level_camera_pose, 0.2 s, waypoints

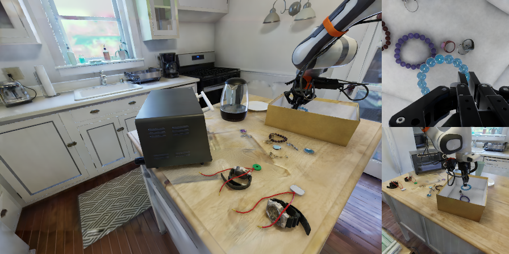R 498 301 714, 1 99 15, -95 -4 31, 9. Camera 382, -3 47 88, 100 6 0
R625575428501599515405496531009

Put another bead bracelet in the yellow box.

R624576428499599515406493534036
